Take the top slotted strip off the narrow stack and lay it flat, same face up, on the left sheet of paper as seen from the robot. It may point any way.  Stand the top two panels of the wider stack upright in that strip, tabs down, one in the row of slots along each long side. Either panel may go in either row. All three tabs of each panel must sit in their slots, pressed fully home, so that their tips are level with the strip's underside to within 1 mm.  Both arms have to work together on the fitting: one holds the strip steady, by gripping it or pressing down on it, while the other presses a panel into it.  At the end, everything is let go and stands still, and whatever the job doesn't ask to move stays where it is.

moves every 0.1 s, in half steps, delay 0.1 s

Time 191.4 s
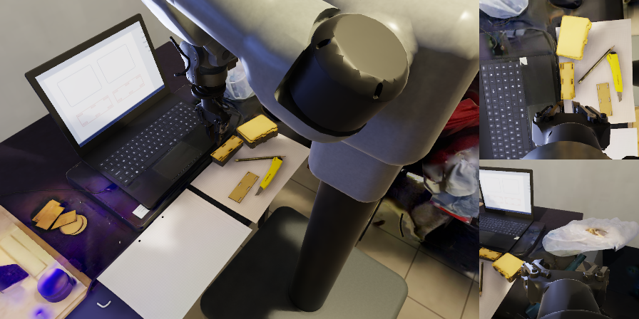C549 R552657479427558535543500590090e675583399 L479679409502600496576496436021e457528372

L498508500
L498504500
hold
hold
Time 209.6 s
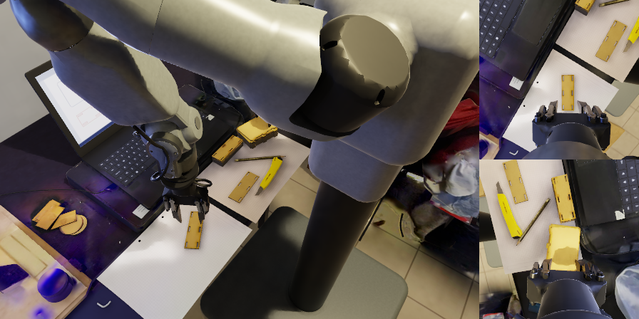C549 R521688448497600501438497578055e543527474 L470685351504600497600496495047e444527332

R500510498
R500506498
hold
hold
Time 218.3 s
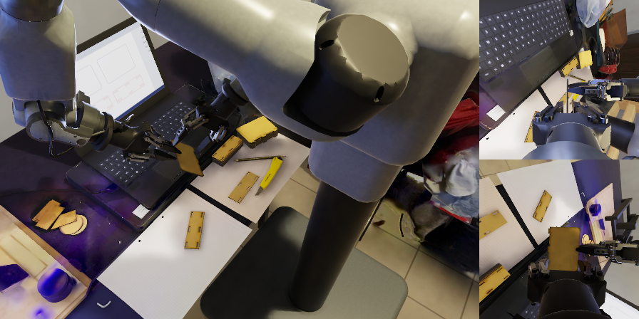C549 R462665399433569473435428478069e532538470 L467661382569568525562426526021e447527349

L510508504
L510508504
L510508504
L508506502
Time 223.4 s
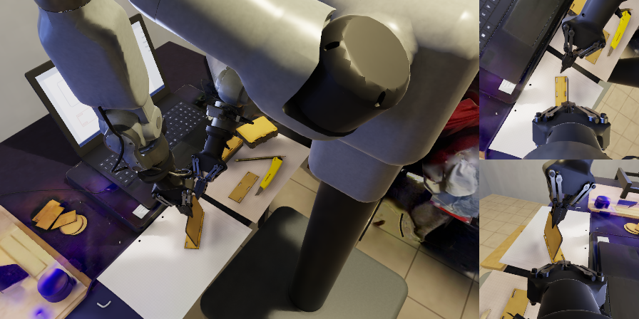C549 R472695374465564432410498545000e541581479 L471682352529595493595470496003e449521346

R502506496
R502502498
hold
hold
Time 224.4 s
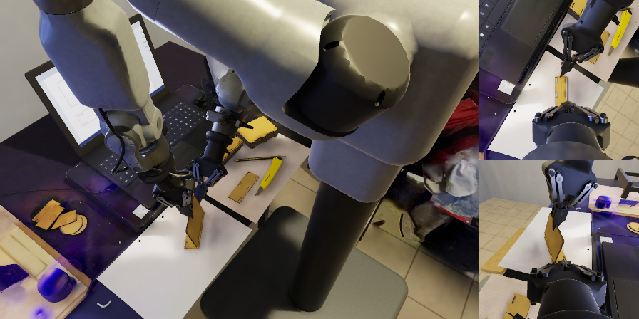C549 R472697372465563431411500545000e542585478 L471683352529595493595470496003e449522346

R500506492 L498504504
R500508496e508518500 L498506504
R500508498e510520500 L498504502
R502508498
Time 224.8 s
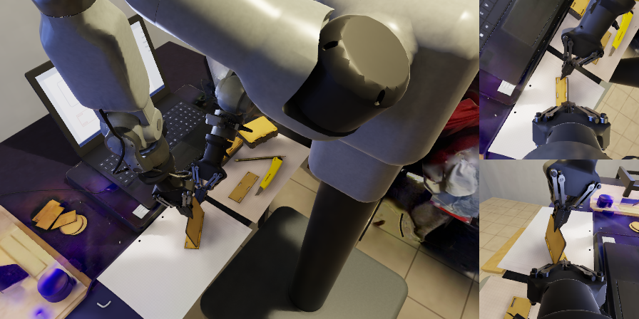C549 R472698370465563431411500545000e542587477 L471684352529595493595470496003e449522346

R500508502
R500508502
R500506500
R502506500
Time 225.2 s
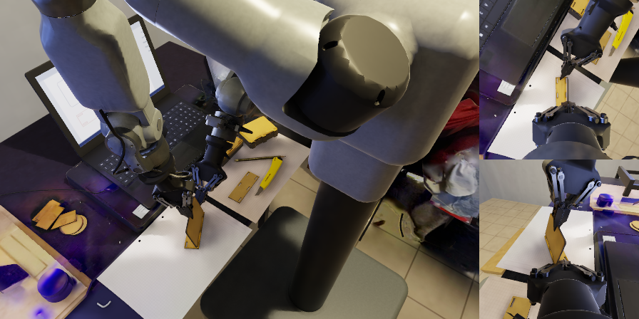C549 R472699370465563431411500546000e542588477 L471684352529595493595470496003e448523347

R502504500
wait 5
L500504502
R502504500 L500506502502500500498
R502504500 L502508502
R502504500 L504508500
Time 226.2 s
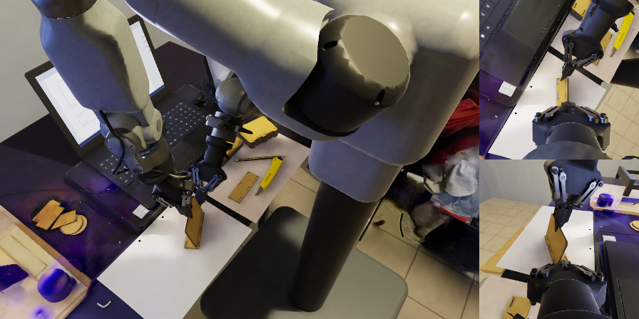C549 R472700370465563431411500545000e542588477 L471685353529595494595471496003e448523347

R502504500 L502506498
L502506498
Re510514502 L502504496
Re512514502 L502504494
L502504494
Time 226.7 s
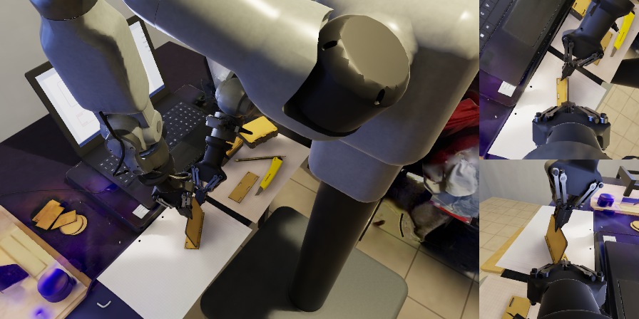C549 R472700370465563431411500545000e543589477 L471685353529595494595470495003e448523347

L502504492
L502504492
L502504492
L502504492
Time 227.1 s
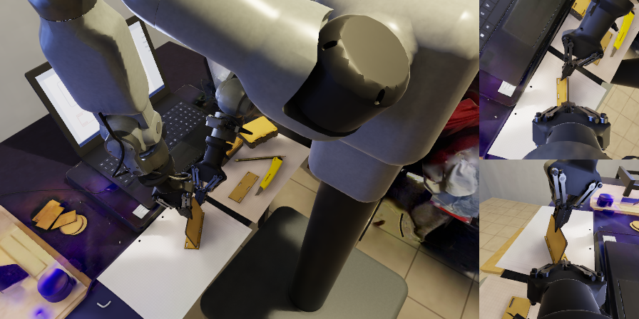C549 R472700370465563431411500545000e543590477 L471685353529595495595470495003e448523346

L502504492
L502504494
L502504494
L502504492
L502504492
R502504502 L502504494
L502504494
L502504492
L502504492
L502504494
L502502494
L502502492
L502502492
R502504502 L502502494
R502504502 L502502494
R502504502 L502502494
R502504502 L502502494
R502504502 L502502494
R502504502 L502502494
R502504502 L502502494
R502504502 L502502494
R502504502 L502502494
R502504502 L502502494
R502504502 L502502494
R502504502 L502502494
R502504502 L502502492
R502504502 L502502490
R502504502 L502502490
R502504502 L502502490
R502504502 L502502492
R502504502 L502502492
R502504502 L502502492
R502504502 L502502492
R502504502 L502502492
R502504502 L502502492
R502504502 L502502492
R502504502 L502502492
R502504502 L502502492
R502504502 L502502492
R502504502 L502502492
R502504502 L502502492
R502504502 L502502492
R502504502 L504502492
R502504502 L504500492
R502504502 L504500492
R502504502 L504502492
R502504502 L504502492
R502504502 L504502492
R502504502 L502502492
R502504502 L502502492
R502504502 L502502492
R502504502 L504502492
R502504502 L504502492
R502504502 L502502494
R502504502 L502502494
R502504502 L502500494
R502504502 L502500494
R502504502 L502502496
R502504502 L500504498
R502504502 L500504498
R502504502 L500504498
R502504502 L502504498500500504498
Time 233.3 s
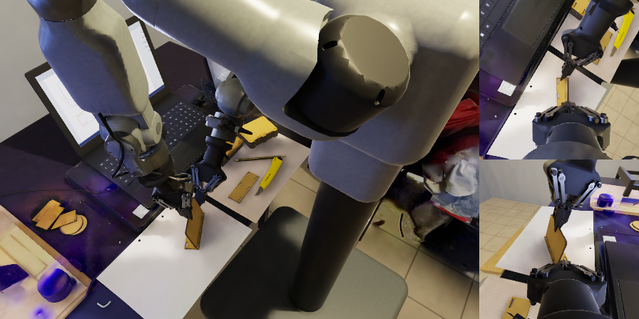C549 R472700370465563431411500545000e543590477 L471685352529595494595470495003e448523346

R502504502 L504504498500500510498
R502504502 L508502498501500516498
R502504502 L512502498501500520498
R502504502 L512504498501500520498
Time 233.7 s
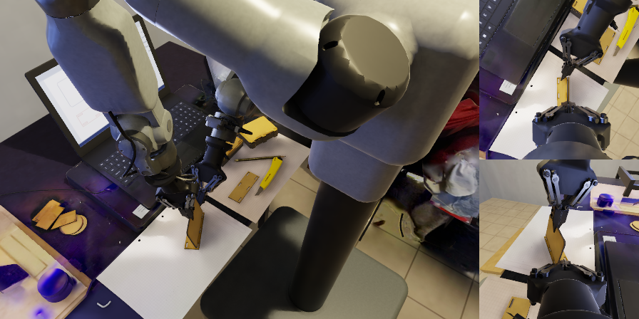C549 R472700370465563431411500545000e543590477 L472685352519598495598481496003e449522347

R502504502 L512504498501500518498
R502504502 L512506498501500516498e494512500
R502502502 L512506500501500516498e490516498
R502502502 L510506500502500510498
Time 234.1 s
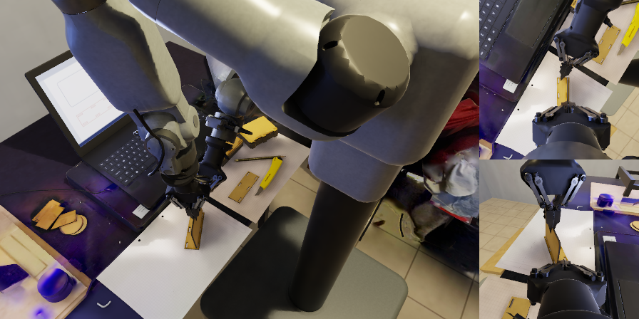C549 R472700370465563431411500545000e543590477 L473685352506600496600494496003e449523348

R502504502 L508506500
R502504502 L504506500
R502504502 L502506500
R502502502 L502506500
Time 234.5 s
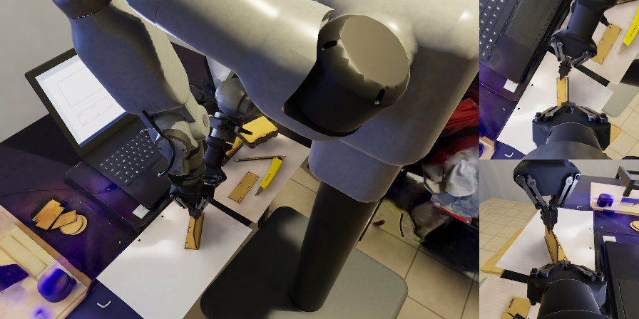C549 R472700370465563431411500545000e543590477 L473685352504600496600495495003e448523347

R502502502 L502506500
R502504502 L502506500
R502504502 L502506500
R502502502 L502506500
R502502502 L502506500
R502504502 L502506500
R502504502 L502506500
R502502502 L502506500
R502502502 L502506500
R502504502 L502506500
R502504502 L502500500
R502502502 L502494500
R502502502 L498494502500500490498
R504504502 L494496504499502482498
R504504502 L480498507499500482498
R504504502 L482498509500500488498e495500480
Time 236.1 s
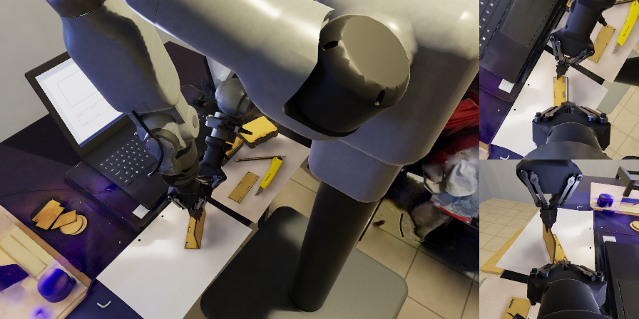C549 R472700370465563431411500545000e543590477 L474685352516599495599484495003e448523345

R504504502 L482500507501500486498e493504478
R504504502 L488502508499500480498
R504504502 L480504507499498480498
R504504502 L486502505500498488498
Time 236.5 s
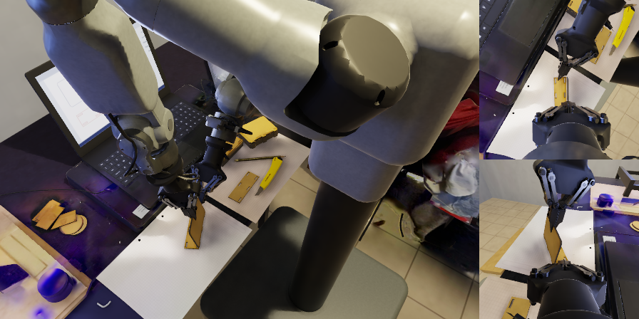C549 R472700370465563431411500545000e543590477 L473685352529596494596471495003e447523343

R504504502 L490502504
R504504502
R504504502 L500498504
R504504502 L500498504
R504504502 L500498504
R504504502 L500498504
R504504502 L500498504
R504504502
R504504502
R504504502
R504504502
R504504502
R504504502 L500502502
R504504502 L500504502498498502498
R504504502 L500506500
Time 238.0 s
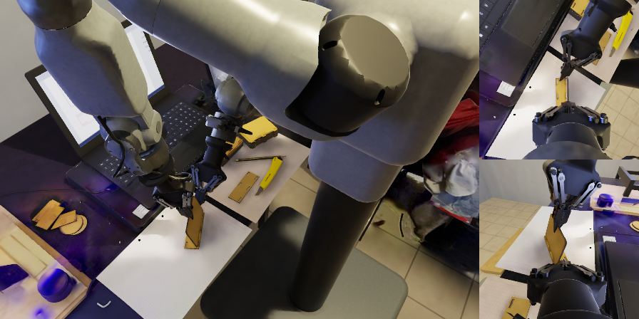C549 R472700370465563431411500545000e543590477 L471685353530595494595470496003e447524342

R504504502 L500506502
R504504502 L500504500
R504504502 L500502498
R504504502 L500502496
R504504502 L498502494
R504504502 L498502494
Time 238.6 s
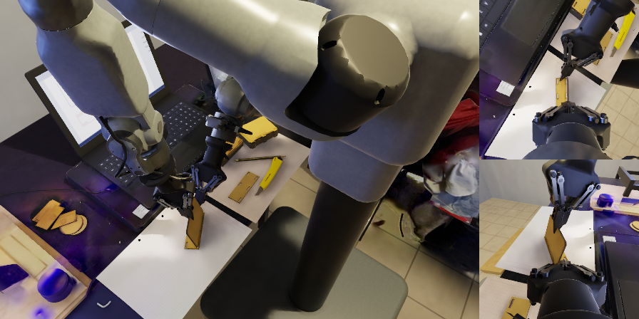C549 R472700370465563431411500545000e543590477 L472685353529595494595470496003e446525342

R504504502 L498502492
R504504502 L498502490
R504504502 L498502490
R504504502 L498502490
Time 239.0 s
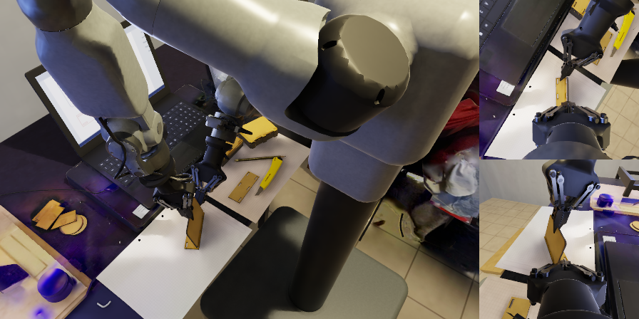C549 R472700370465563431411500545000e543590477 L471685352529595494595470496003e446525342

R504504502 L498502492
R504504502 L500502492
R504504502 L500502492
R504504502 L500502492
R504504502 L500502494
R504504502 L500502494
R504504502 L500502494
R504504502 L500502494
R504504502 L500502494
R504504502 L500502494
R504504502 L500500494
R504504502 L500500496
R504504502 L500500496
R504504502 L500500494
R504504502 L500500494
R504504502 L500500496
R504504504 L500500496
R504504504 L498502496
R504504502 L496502498
R504504502 L496502498
R504504502 L496504498
R504504504 L498502498500500506498
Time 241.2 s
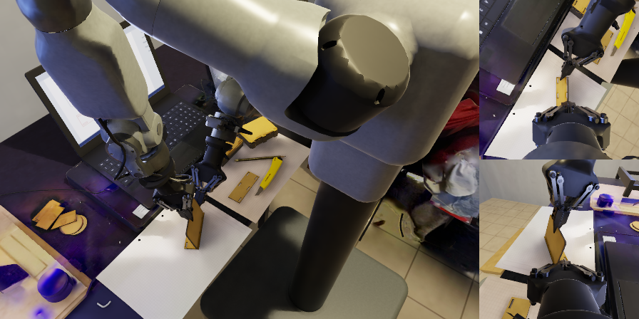C549 R472700370465563431411500545000e543590477 L471686352529595494595470496003e446525342

R504504504 L502502498502500512498
R504504502 L504500498501500516498
R504504502 L506500498501500518498
R504504502 L508502500501500520498
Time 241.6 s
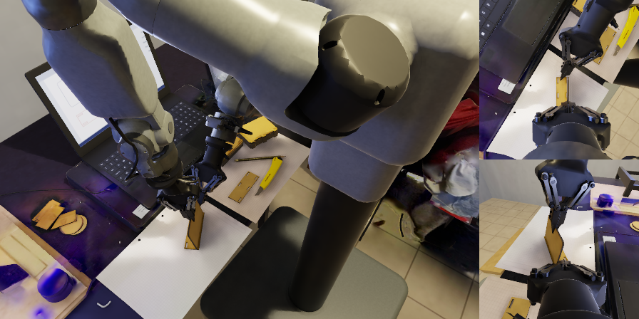C549 R472700370465563431411500545000e543590477 L472686352520598495598480496003e447524343

R504504504 L508502500501500520498
R504504504 L508504500501502518498
R504504502 L508504500501502516498
R504504502 L506504500500500510498
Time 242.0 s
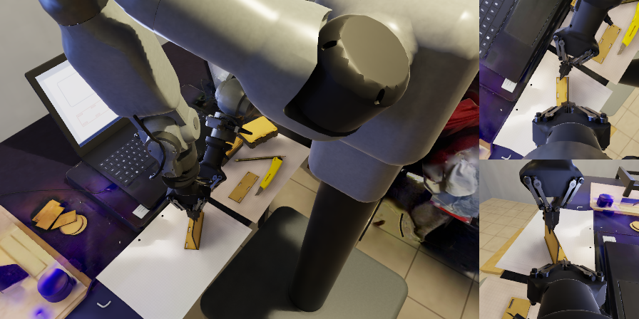C549 R472700370465563431411500545000e543590477 L473686352507600496600493496003e447524345

R504504502 L504504500500500506498e494512500
R504504502 L500504500e494510496
R504504502 L500504500
R504504502 L500504500
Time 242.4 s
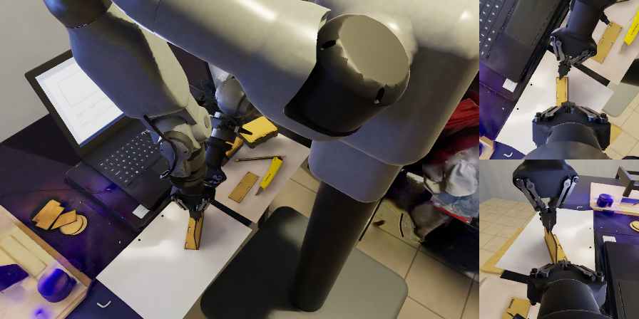C549 R472700370465563431411500545000e543590477 L474686352504600496600496496003e447525345

R502502502 L500504500
R502502502 L500504500
R502502502 L500504500
R502502502
R502502502
R502502502
R502502502
R502502502
R502502502
R502502502
R502502502 L500502500
R502502502
R502502502 L500502500500498500514
R502502502 L500502500500498500513
R502502502 L500500500500500500510
R502502502 L498500504
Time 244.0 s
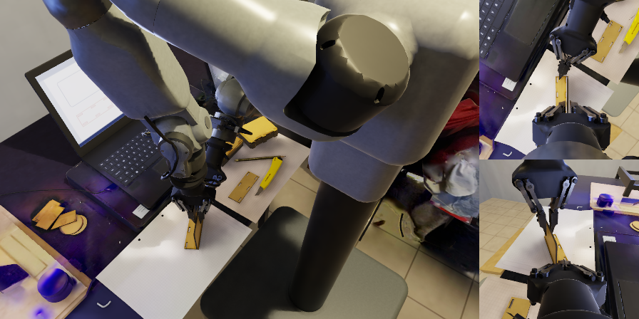C549 R472700370465563431411500545000e543590477 L474686351504600495600496496014e447526345

R502502502
R502502502 L498500504
R502502502
R502502502
R502502502
R502502502
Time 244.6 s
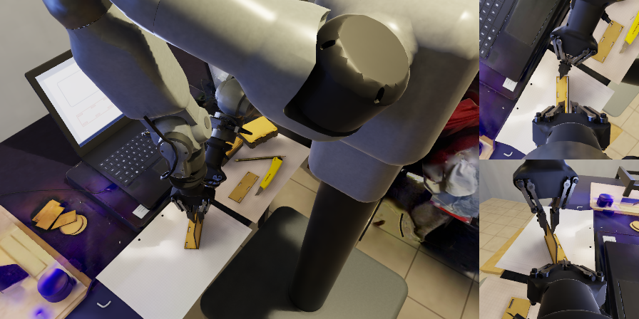C549 R472700370465563431411500545000e544590478 L474686352504600496600496496014e447524345

R502502502
R502502502
R502502502
R502502502
R502502502
R502502502
R502502502
R502502502
R502502502
R502502502
R502496504 L500486500
R504490506 L500472500
R503484514 L502450496
R499476518 L504434494
R493474516 L504442496e524446455
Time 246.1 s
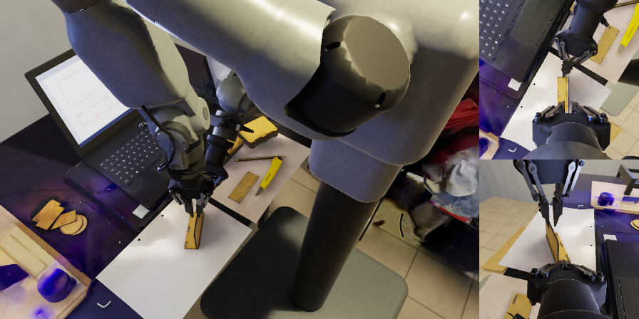C549 R474699373466564431411501545000e545588479 L473677352503600496600496495014e450518342

R491462522 L504472496e509476468
R493452532 L504492498
R504450548506504496514 L504498498
R520454557512508492512
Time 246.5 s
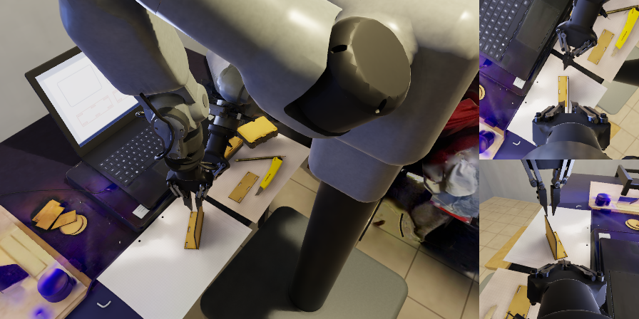C549 R475694380467567434411502546001e548582483 L473674352503600496600496496014e452513338

R526452553514510493510 L504500498
R530456555514512491515 L504500498
R528454553514510491513 L502500496
R528454553514510491509 L502500496
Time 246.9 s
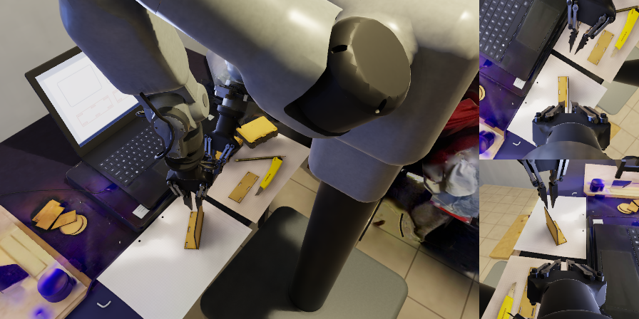C549 R484689392469578445415504553021e555572488 L473674352503600496600496496014e452513338

R526454553514510493515 L502500496
R528456551514510493513 L502500496
R528458551514510491509 L502500496
R528462553514510491515e514426505 L502500496
